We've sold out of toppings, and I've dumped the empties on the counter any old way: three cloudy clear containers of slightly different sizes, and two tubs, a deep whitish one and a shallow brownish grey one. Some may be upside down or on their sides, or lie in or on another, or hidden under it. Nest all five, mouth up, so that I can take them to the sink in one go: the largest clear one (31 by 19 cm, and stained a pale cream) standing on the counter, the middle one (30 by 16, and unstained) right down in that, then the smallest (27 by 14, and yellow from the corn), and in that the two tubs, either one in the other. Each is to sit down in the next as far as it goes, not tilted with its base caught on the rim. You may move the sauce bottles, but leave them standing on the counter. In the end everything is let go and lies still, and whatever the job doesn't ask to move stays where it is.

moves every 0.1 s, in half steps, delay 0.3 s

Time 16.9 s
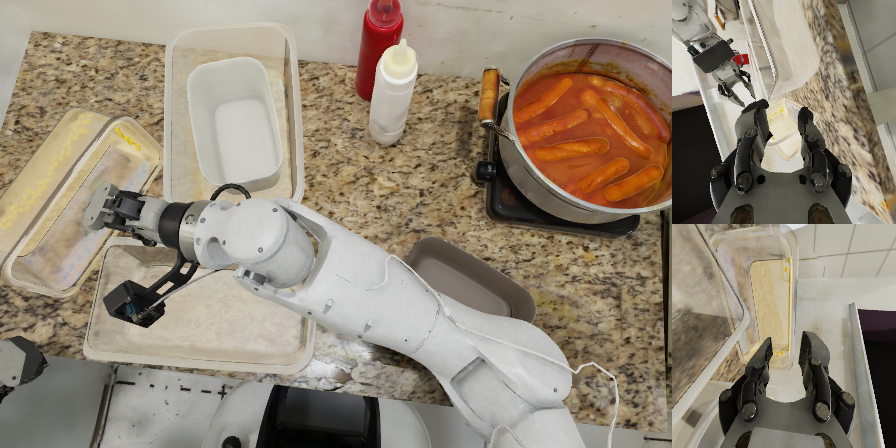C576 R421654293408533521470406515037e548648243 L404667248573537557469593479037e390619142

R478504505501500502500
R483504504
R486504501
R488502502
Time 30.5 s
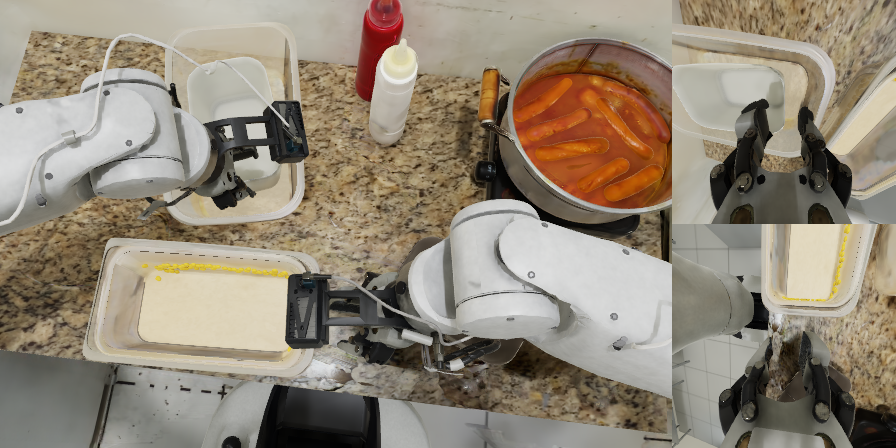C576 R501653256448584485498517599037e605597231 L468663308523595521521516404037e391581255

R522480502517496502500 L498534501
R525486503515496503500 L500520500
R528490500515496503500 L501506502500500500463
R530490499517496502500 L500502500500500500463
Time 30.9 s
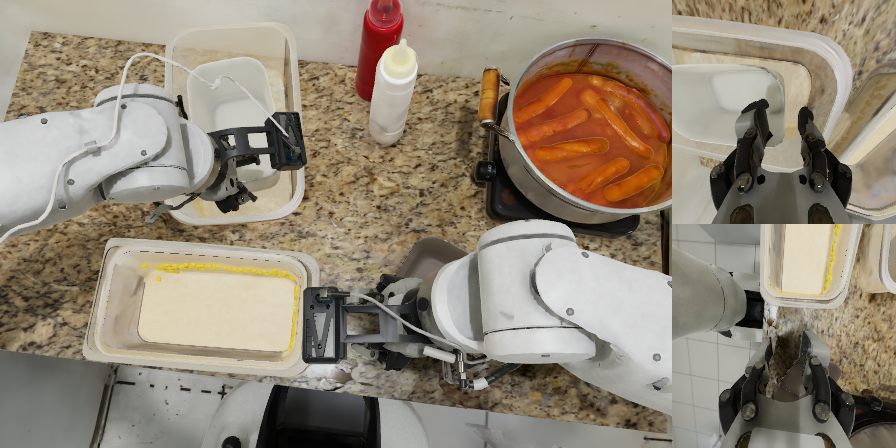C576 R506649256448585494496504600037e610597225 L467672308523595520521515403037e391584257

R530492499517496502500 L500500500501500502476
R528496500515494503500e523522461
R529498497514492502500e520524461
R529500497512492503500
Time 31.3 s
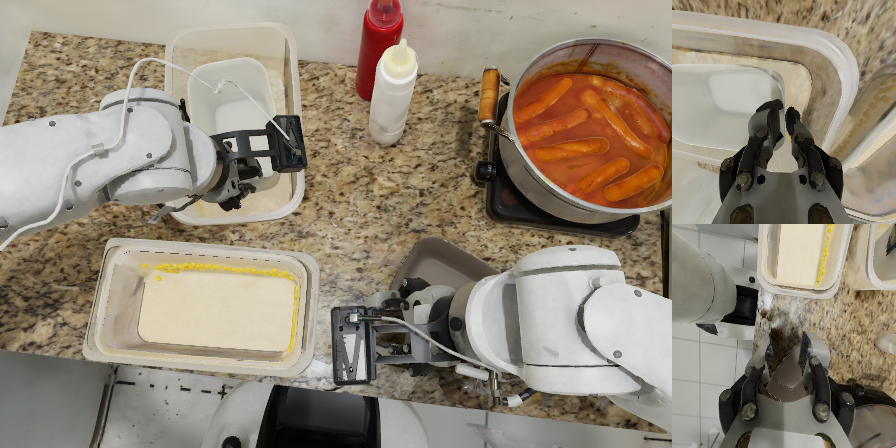C576 R512647256447585503493492599037e615599217 L467673309523595520521515403003e392584257

R530502499512492503500 L499484498
R532504498512492503500 L499470498
R529504497511490501500 L501444504
R526502497511490501500 L505424506
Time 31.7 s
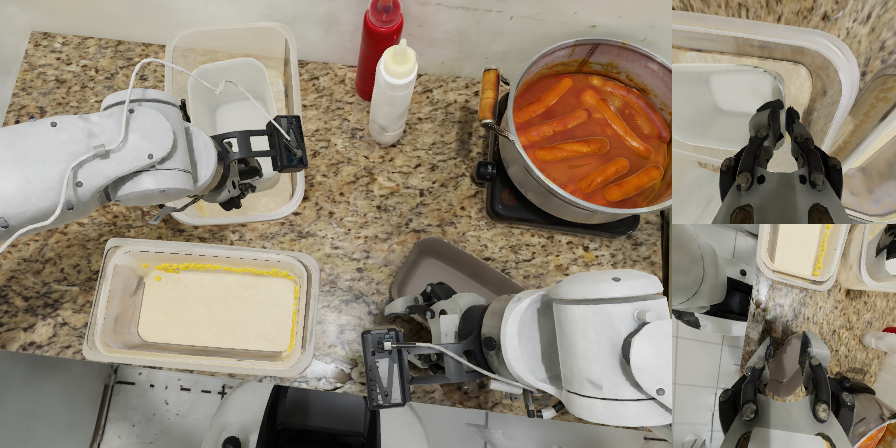C576 R519647256446584508486482597037e619602208 L467673308522596520520515403003e392584257

R516502497508494501500 L506438508
R517502496506494501500 L506440508
R523504497508490501500 L503430503
R518502501507494502500 L505438509
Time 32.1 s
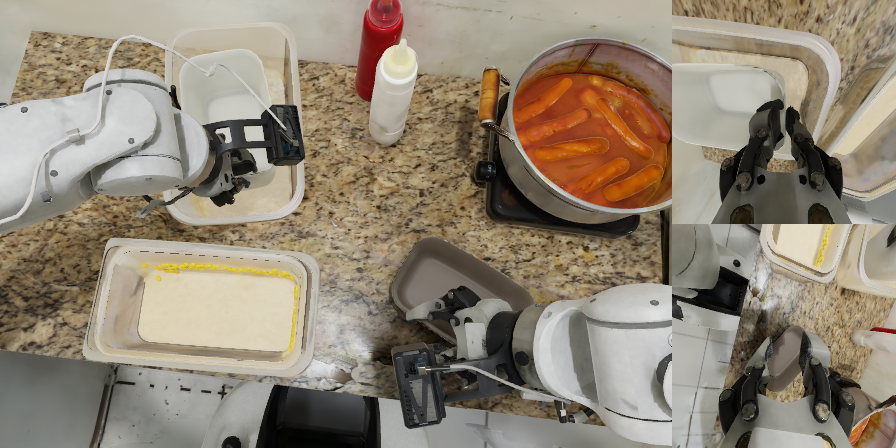C576 R524648256445583511480474594037e621605201 L467662308522596520520515403003e391580255

R517504499506494501500 L503438510
R522504498507490499500 L501430504
R516504497506492501500 L505440509
R519504498506492501500 L502452506507516497498
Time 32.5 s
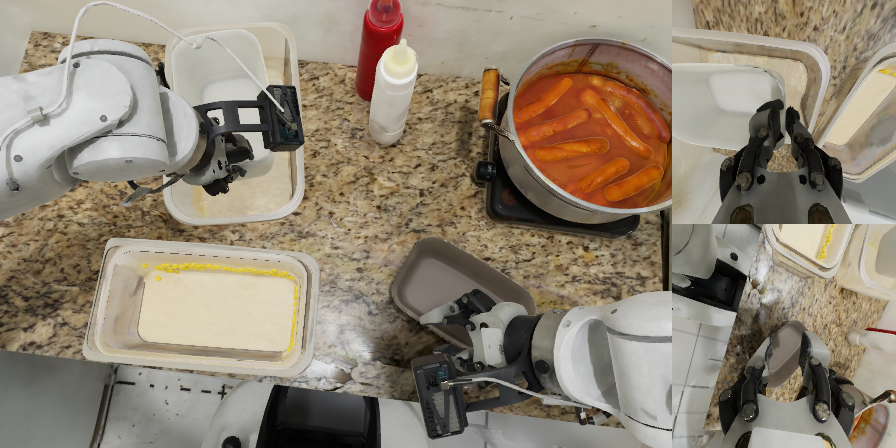C576 R528649255444582512474469591037e622606195 L467652307521596518520514403003e390576253

R522506498509494498500 L497456500507532497498
R520500499504492499500 L500466503506518495498
R522500498503486500500e493408475 L493472498506518498498e489486483
R538502503506484498500e486396470 L484470487507532499498e481486477
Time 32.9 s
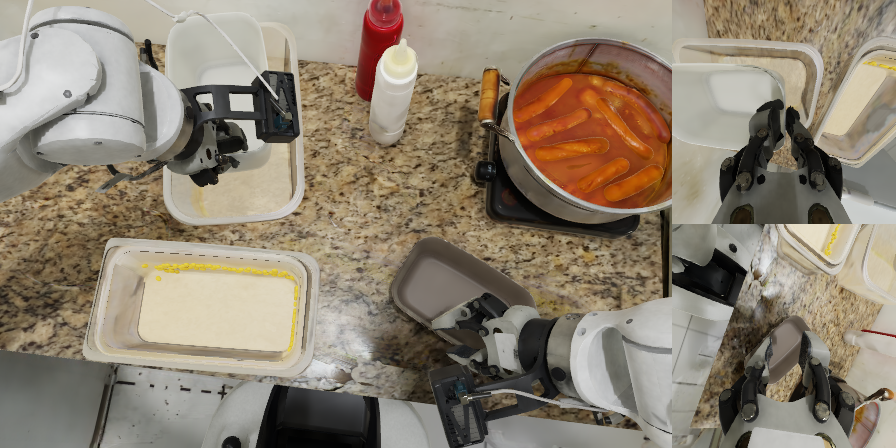C576 R532651255445582514469464588037e623604191 L466642307525595518508517402003e389574251

R551504503509484495500e486414460 L477474480507536499498
R561506502511484494500e488438456 L474484477507536499498
R555506502509486495500e492464465 L476494473506536498498
R540506501506490495500 L477498472504536499498
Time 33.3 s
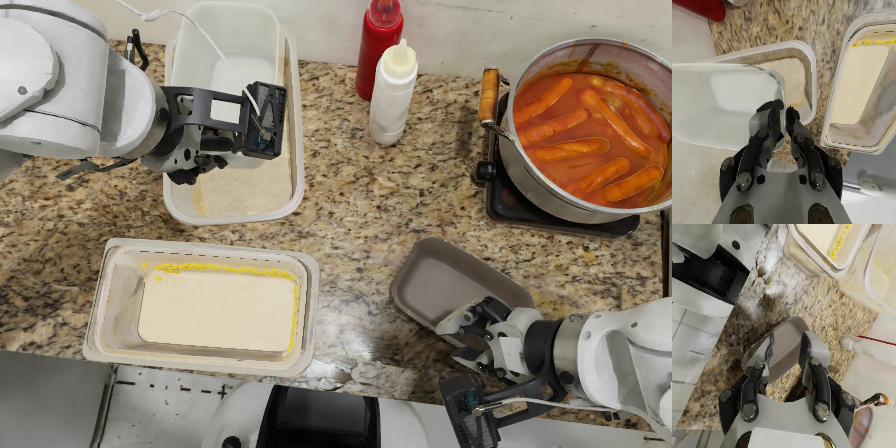C576 R535652254443581510460462583037e622594187 L463638305528595516488520403003e385574247

R531506501505488496500 L475504472503536500498
R530506499504486499500e497490490 L476504473504536499498
R531510501505488496500e494476492 L465500472504538505498e560356434
R533512499503488495500 L452500469505542506498e548394441
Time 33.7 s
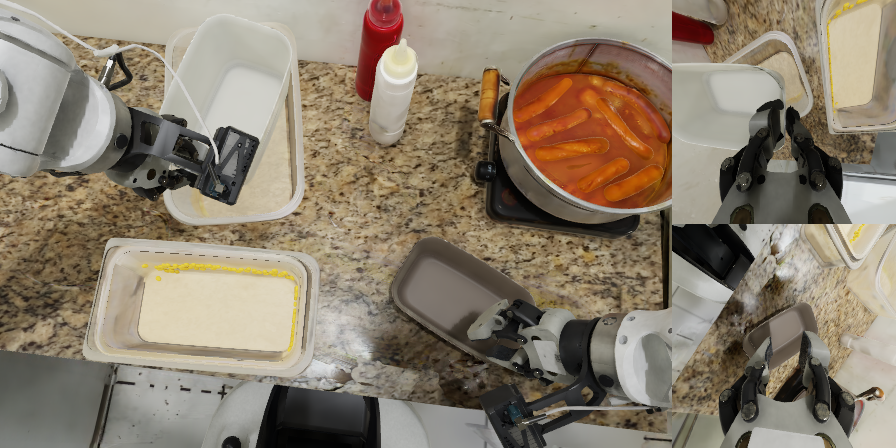C576 R544654253445583508449459576037e621588182 L458639299533594511462524410003e381572241

R532510498501488494500 L443500461502546506498e523434448
R531510501501490494500e481448505 L447500456499548506498e501470460
R530512499502488493500e476434509 L458498457499544506498e486496473
R535518495500488490500 L471496464500538503498
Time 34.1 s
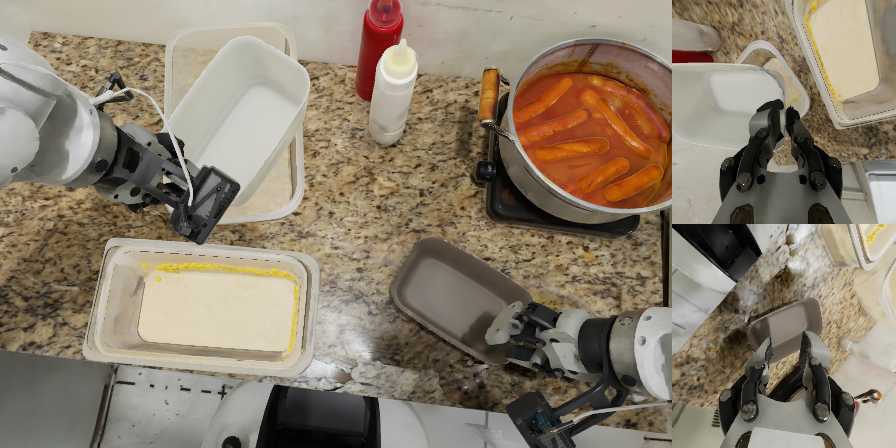C576 R551656253447585505440459569037e619584182 L453641294533594505441525424003e385558234

R530518496499490493500 L477494468500536500498
R530518499498490494500e481462515 L481492469499536498498e507480479
R529518497498490494500e479458519 L481492467499538498498e524462478
R533520497498490491500 L474492467500538503498
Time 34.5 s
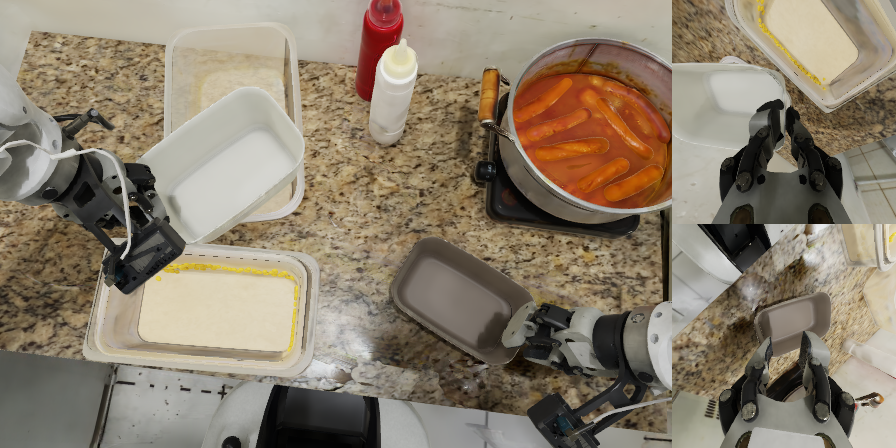C576 R557659253451587502433461563037e616576184 L445641286529596494419521446003e384556229

R527522496498492491500 L474492467497536503498
R524522498497492493500 L477490468497536503498
R522524498497492493500 L479492468496536501498e507486487
R521524501498492491500 L481492467496536501498
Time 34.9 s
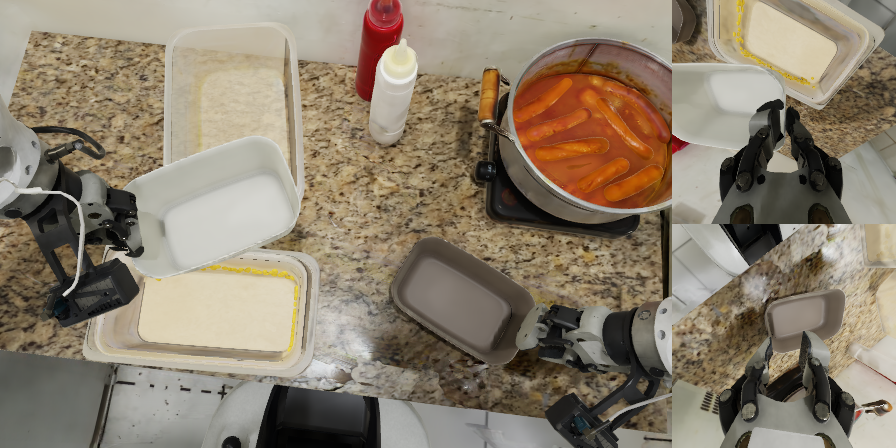C576 R563663252456590498426465558037e614572187 L439640279525596485406520471003e386552225

R514526502495494491500 L477498468496536501498
R508526501497496493500 L481500469494532499498
R506518501498496494500 L488500479496520498498
R503512500 L494506487499508498498e508490491
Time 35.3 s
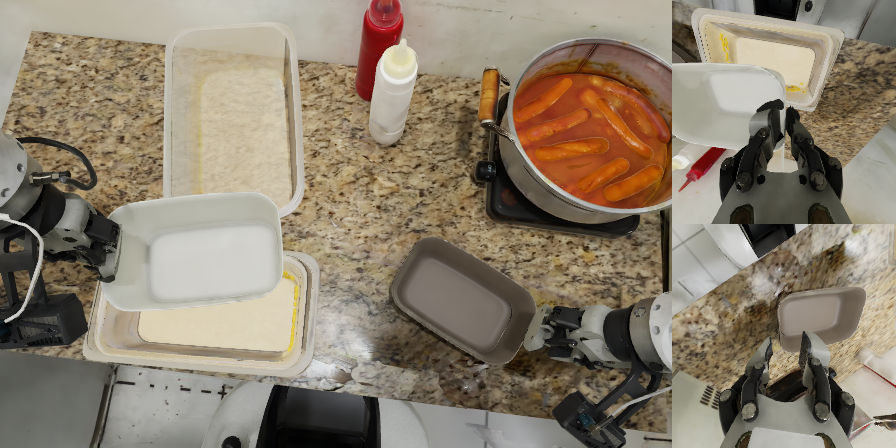C576 R566668252461592494421471554037e613571191 L434639272518595476402518497003e387550224

R503510503497498497500 L496510488e509488492
R503510500 L494512489
R503508500 L497510493500502500498
R503506500500500497500 L498506494
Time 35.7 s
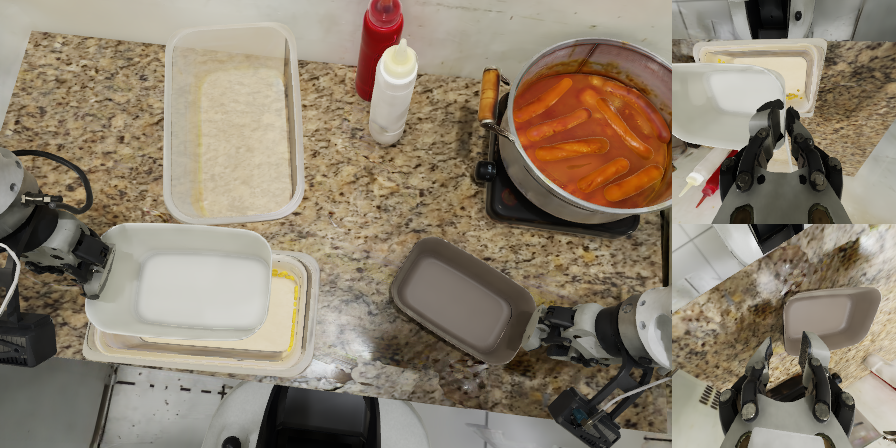C576 R567671252464593491419474553037e613571194 L432641269516595472402518505003e387550223

R503506503 L498506494
R501504502499498498500 L499506496
R501504502 L499506496e509490495
R501504502 L499504496500502497498e512488496
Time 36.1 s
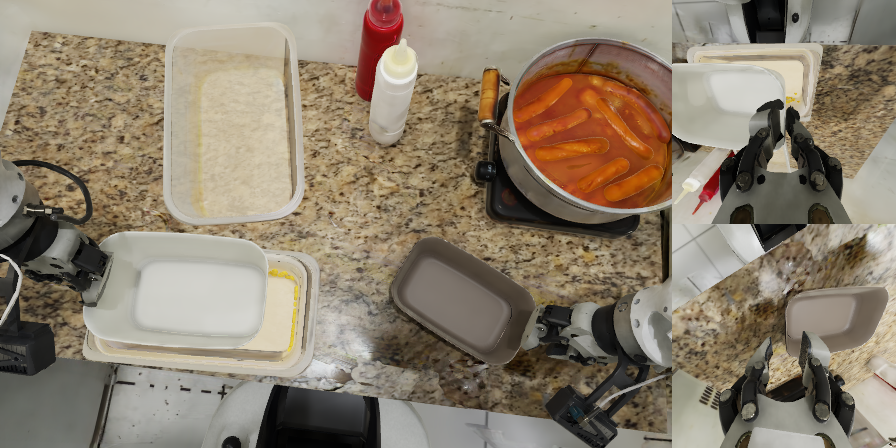C576 R567673252466593491419475553037e612571196 L431643267515595472402517506003e387549222

L499502496
hold
L503498500
L503496500
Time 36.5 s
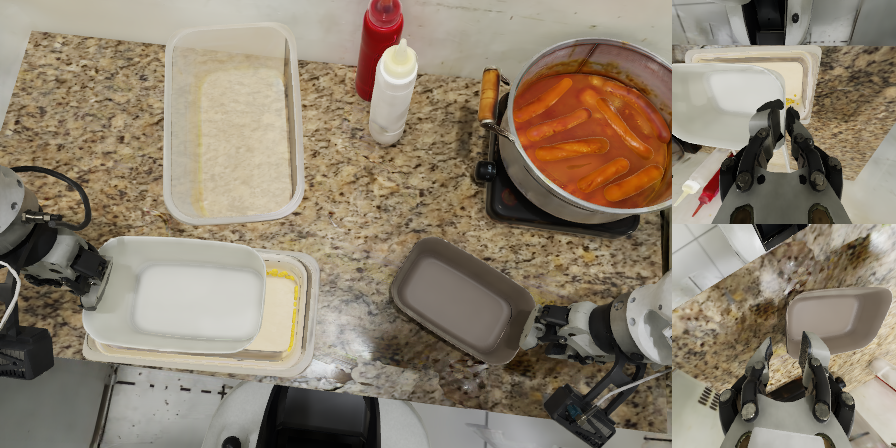C576 R568674252466594490418476552037e612571197 L430645266515595472402518507003e388548222

L503498500
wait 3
R496520501499498498500 L500522497500498500498
R491540505 L501544494500496500498
R488548504 L500558490
R487546503 L502562493
R493532501 L503566495
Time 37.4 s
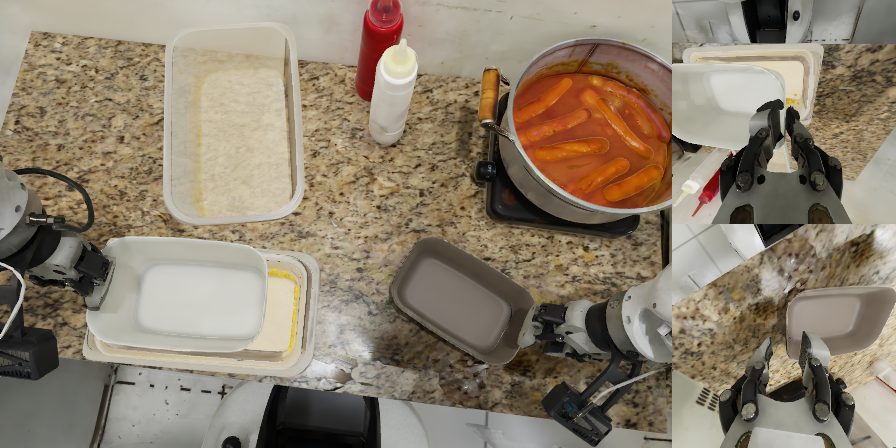C576 R567677254467594490417476551037e612572200 L431648266516595473402518506003e388549223

R496520498 L503566495
R497508500500500500463 L503564495
R497502500500500500463 L503564495
R498500501500500500478 L503548495
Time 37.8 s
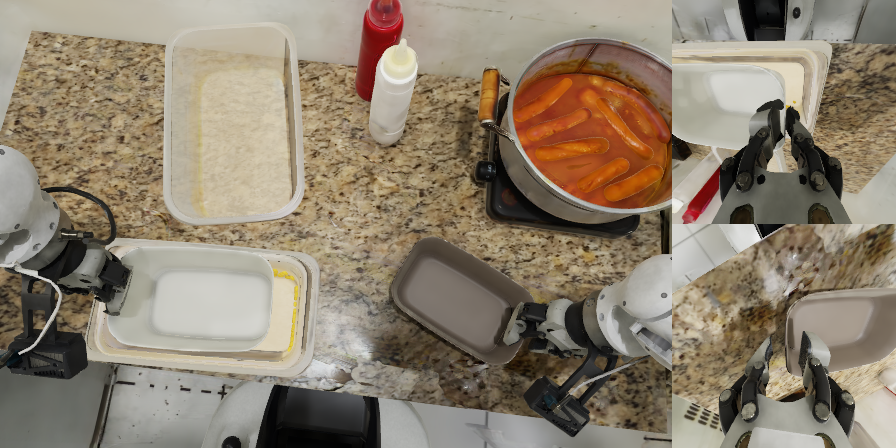C576 R566684254467594490417477551037e612575205 L431661266516595473402518505003e388553230

L502532496
L501516502500500500514
L501504502500500500513
L501500502500500500510
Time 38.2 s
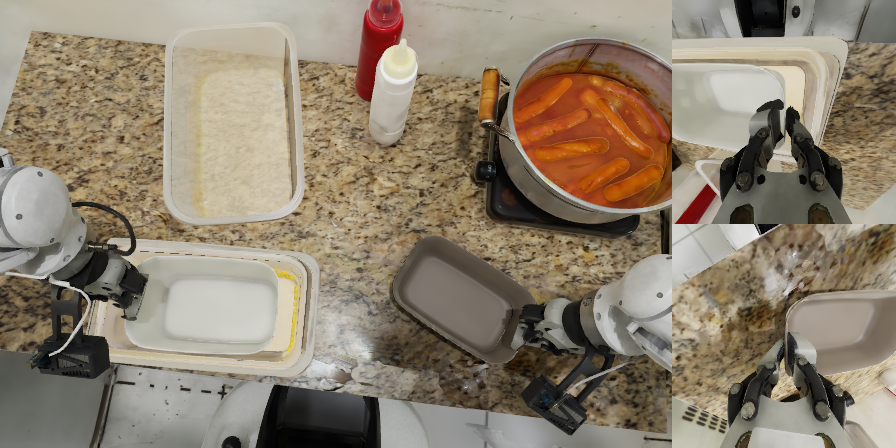C576 R565684254467594490417477551002e612575205 L431671265516595472402518505003e388557235

hold
hold
hold
hold
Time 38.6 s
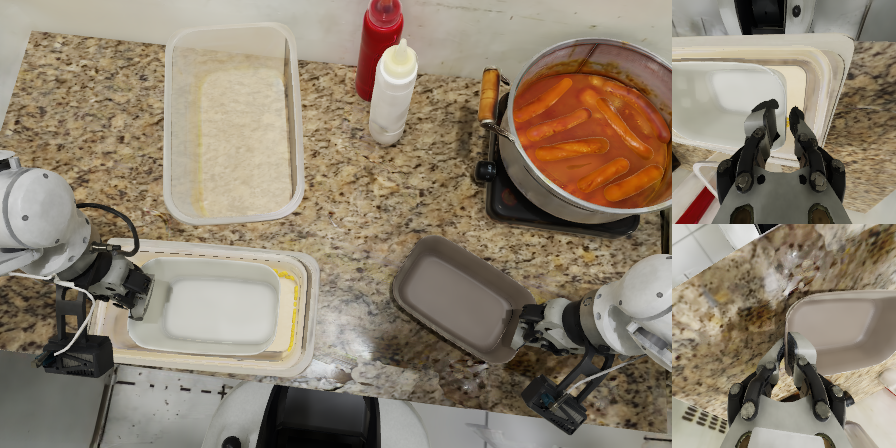C576 R565684254467594490417477551002e612575205 L432672265516595472402518505014e388557236

R500486497 L503496500
R500470497 L504492499
R495446504504496502499 L494466499499500498523
R491432508504492502499 L484442500496500498523
R481430508504490502499 L467442503497498497514
R472432510506490501499e492478483 L453450505
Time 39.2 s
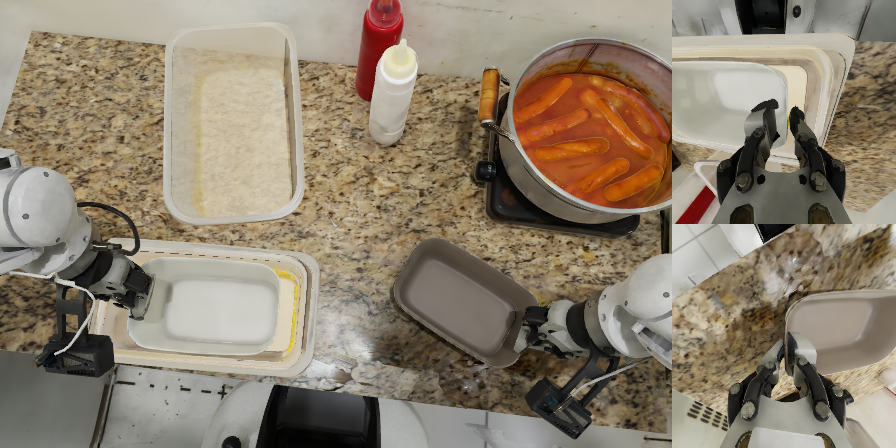C576 R565679253467594489417477551002e612573203 L432669265517594471402519505023e387556234

R459438510504490502499 L441464504502496496500
R449446510505488503499 L437472504503496495500
R443454509504488502499 L433480503
R439460508503488500499 L430484502
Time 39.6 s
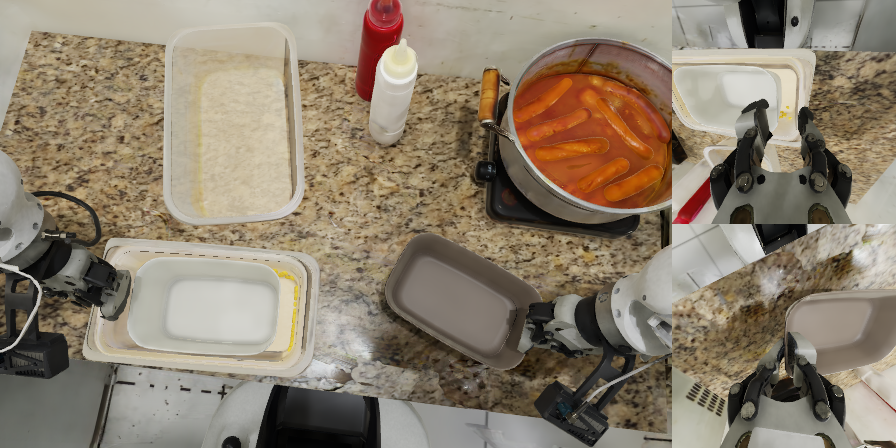C576 R560666254466593488414475545002e610568200 L423659265519593470402521504037e384554226

R437468507503488500499 L460492501e503492485
R434474507504488502499 L488498502e510488497
R432480508503488500499
R431482507501490502499
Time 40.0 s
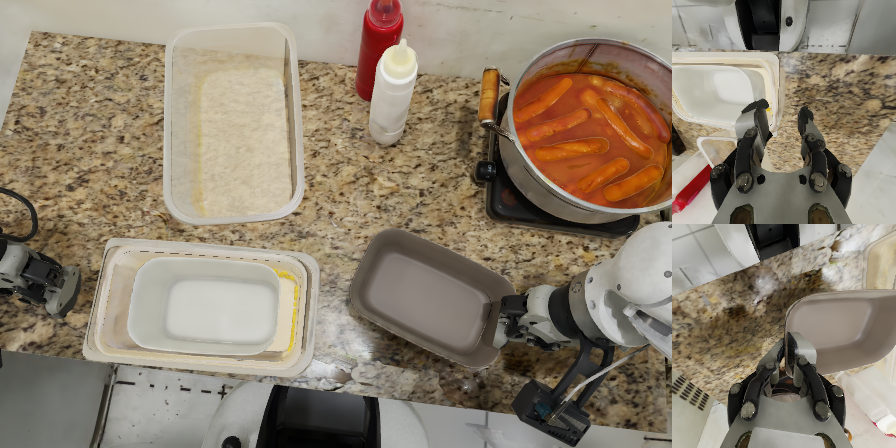C576 R548658255466593486412474538002e605564204 L411655265521593471403523503037e381554219

R431486510501490502499
R431488510503488500499e456478541
R431490510503488500499e451480542
R431492510503488500499
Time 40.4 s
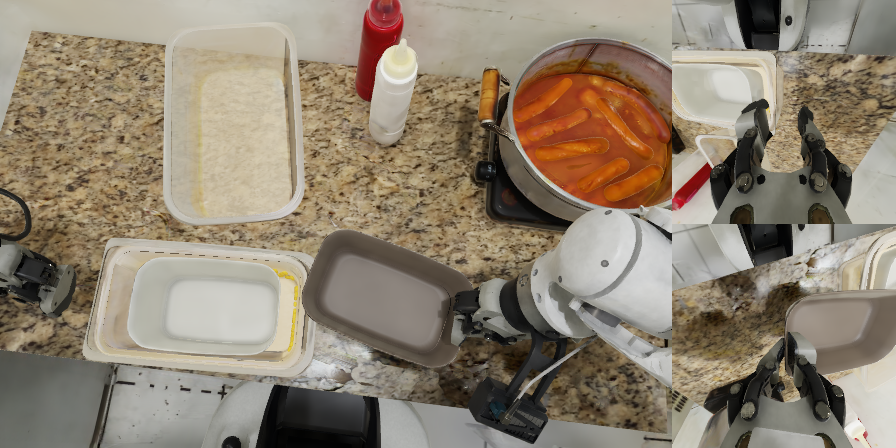C576 R534655256466593484409473532002e599560211 L411655265520593471403522503037e382553219

R431494510503488500499 Le511490504
R428494509500488500499 Le514488504
R428494509500488500499
R428494509503490500499
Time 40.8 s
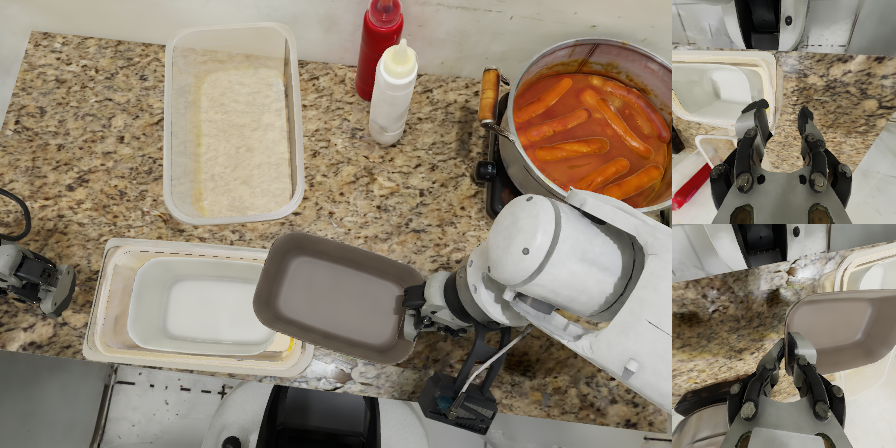C576 R520654257468593482407473525002e589558220 L411655265521593471403523503037e382553219

R429496508503490500499
R429496508500488500499
R428496509500488500499
R427496508500488500499
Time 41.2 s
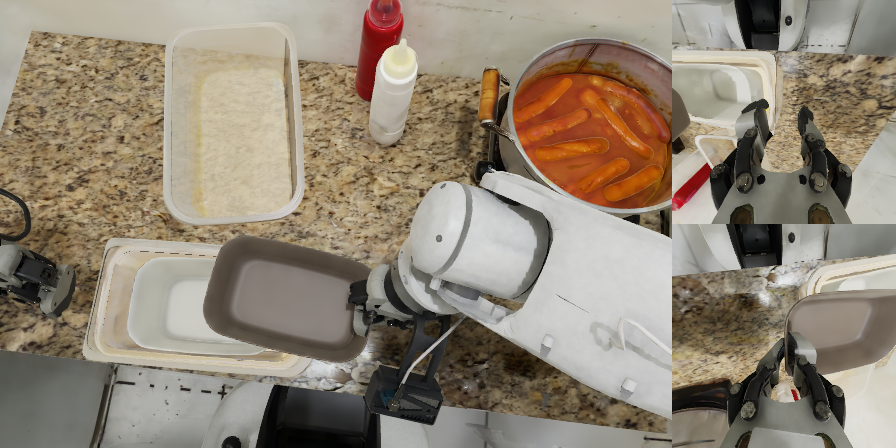C576 R506653259470593480405473518002e579557228 L411655265520593471403522503037e383552219

R455496505500494500499
R463496504500494500499
R457498507500494500499e452494508 Le511492504
R453498505501494502499e449494507 Le511492504
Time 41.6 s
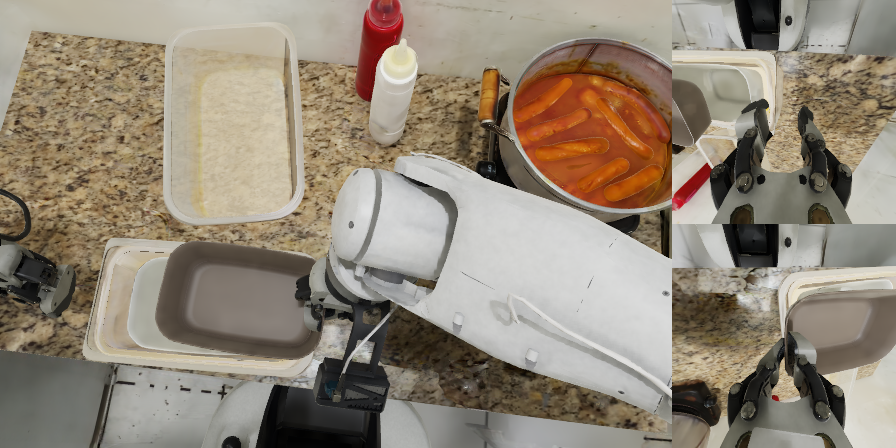C576 R494653260472593477404474511002e568557234 L411655265520593471403522503037e384551219

R477496506
R479498506503496500499
R475500504
R477502503500496500499
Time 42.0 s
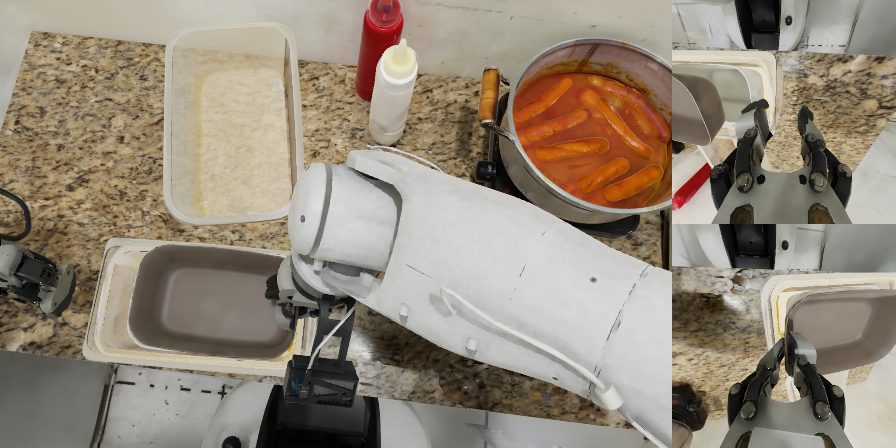C576 R487654260473593476404474509002e560557236 L411655265520593471403522503037e385551220

R483500504
R484498503500496500499e475494497
R484498503e475492494
R488498504
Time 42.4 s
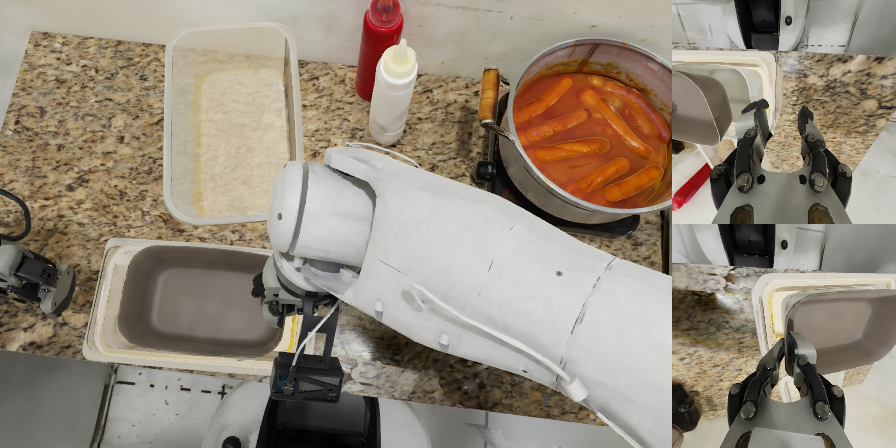C576 R483655261474593475403475507002e556558237 L411655265520593471403522503037e385551220

R489498506
R488498504501498502499
R490498503 Le510492502
R494498502 Le510492502
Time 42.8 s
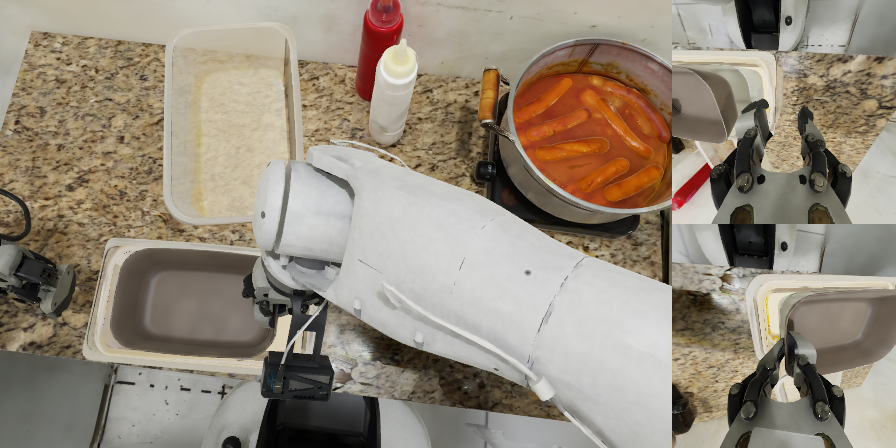C576 R481655261475593475403475505002e553558237 L411655265520593471403522503037e385550220

R497496503
R497496503
R497496503
R497496503
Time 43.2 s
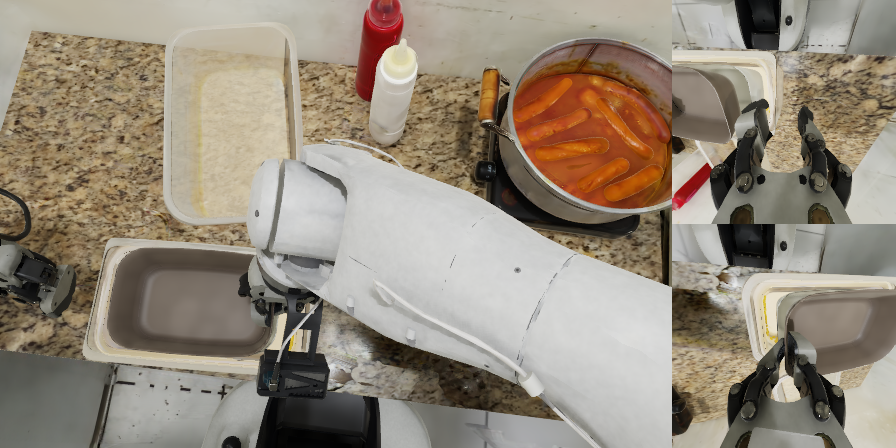C576 R480655261475593474403475505002e552558237 L411655265520593471403522503037e386550220

R497496503
hold
hold
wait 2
R500522500500498500499 L501486502499484496500
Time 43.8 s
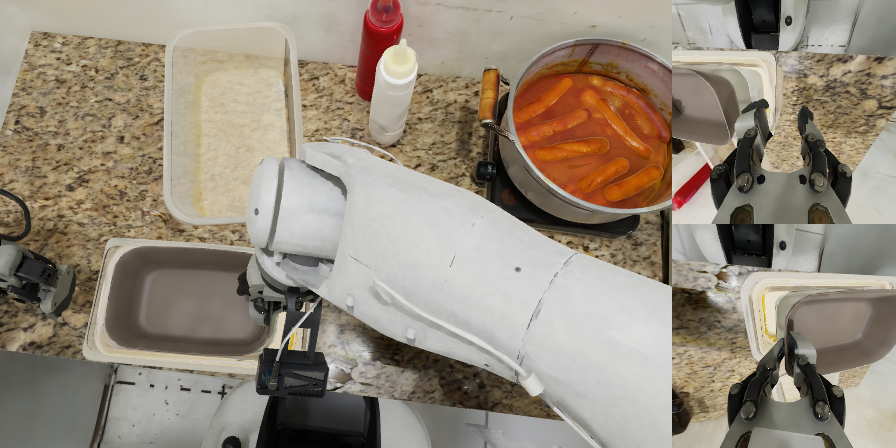C576 R480655261474593475403475504002e552559238 L411655265520593471403522503037e386549219

R500544500500496500499 L501472504499468493500
R502556499501498494499 L500466510501462494519
R500554497500500490499 L506464511499462493519
R497542497498500491499 L510466512498462494511
R499532498498502494499 L513468513496462495500
R500518500499502496514 L520472515496462495500
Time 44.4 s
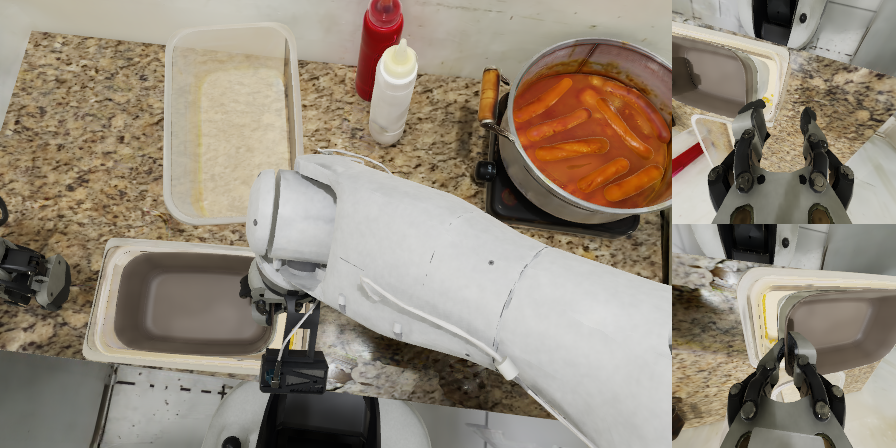C576 R479664261478594475403477502002e549562240 L412649266533591476407527477054e385548215

R501508502499500498514 L524474517496462495500
R500500500500500500510 L531480516495464497500
R502500499 L535484515493464498500
R521488504498500501540 L541488516492464496500
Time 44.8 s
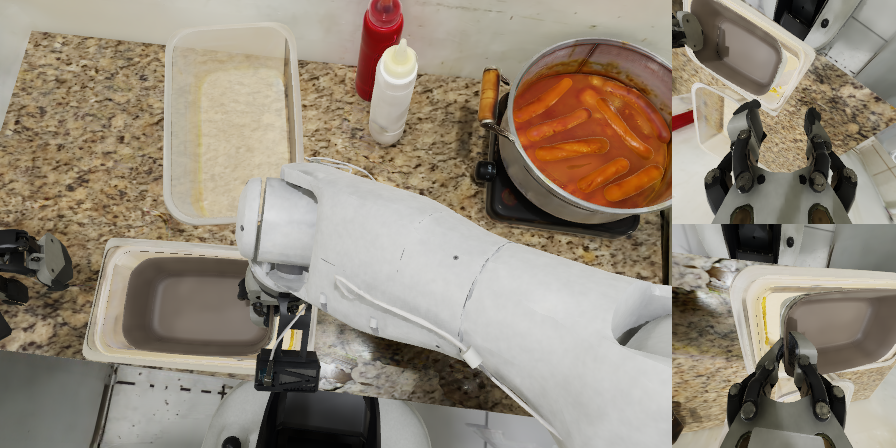C576 R478667262479594474402479503013e547564242 L417643269542589484418530450055e386547211

R539476510497500505540 L544490516490466498500
R552476517498502507540 L545494515489466499500e520486512
R555480517496502508523e564500497 L547498516487466500500
R555482517496502508511e567504497 L548504515486468501500
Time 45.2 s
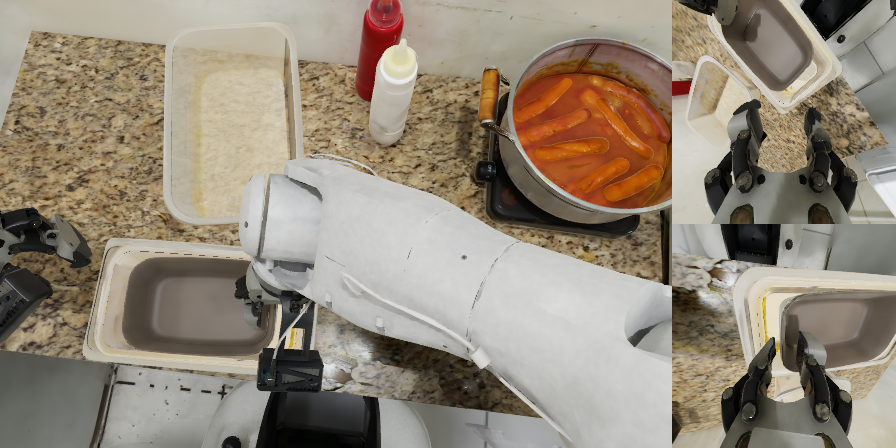C576 R481664262477593473403477502047e551563241 L425641272548587491437528427055e388545211

R551484516496502511500 L554506516484468503500
R554486513495502509500 L558508515482468507500e578468540
R557486516496502508500 L558512515482470509500e600464545
R555484517496502508500 L557522516480474513500
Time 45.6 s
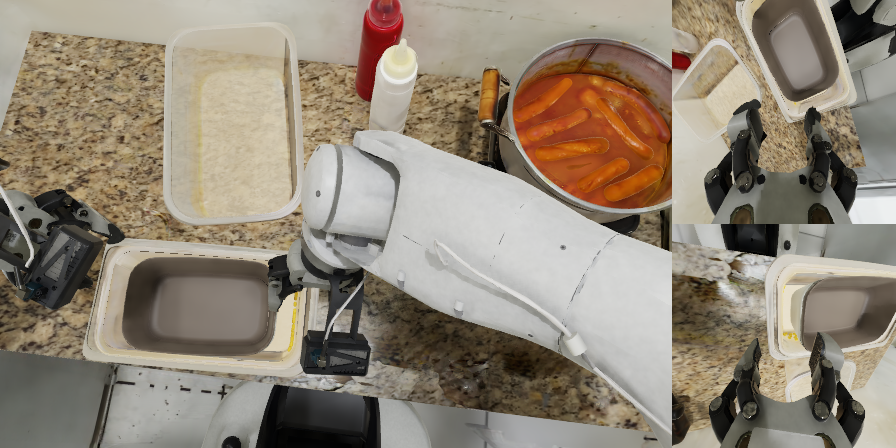C576 R491659266470591471405469503070e562562240 L436641277550586496460520411055e396542215

R555486515496502508500 L558526515478476518500
R534494511 L535516508486488511500
R532494511498502504500e530512496 L527522504490494513500
R533492509497500505500e535514495 L530526509488488514500e589504531
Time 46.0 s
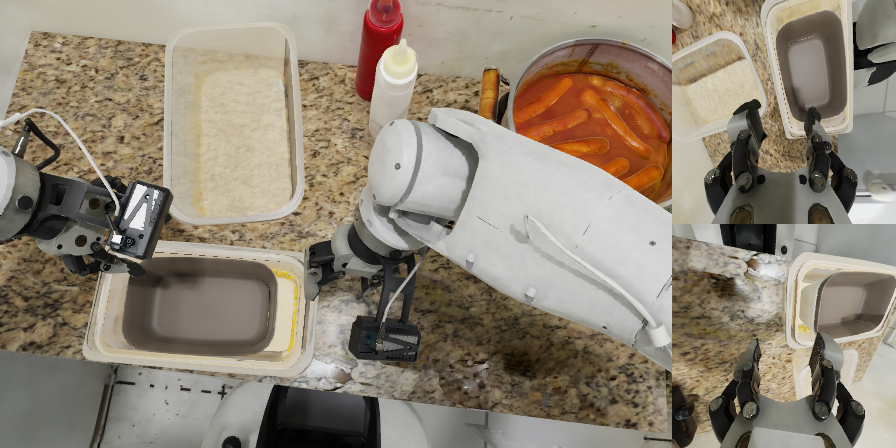C576 R502656269464588469407463503070e571563238 L449643280545589494481504402055e414537224

R533492512498502507500 L532528505488490514500e592508529
R519498505 L515516503492496509500
R518500503 L507518499495498509500
R518498503498500501500 L508520501495496509500
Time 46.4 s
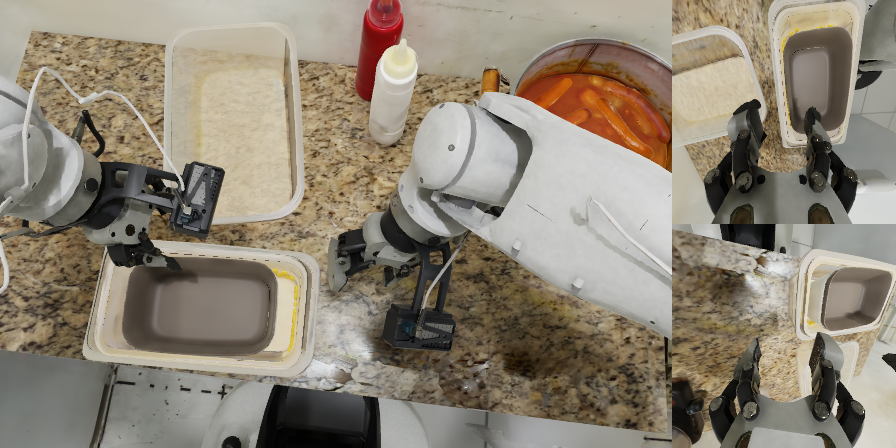C576 R508653271460586468409459504070e577564236 L455648282538592491488495401055e429537230

R519496508 L506522498495498509500
R518498506498502501500 L506518498496498508500
R514500504 L506512498495500507500
R512500503498502501500 L504510499497500505500
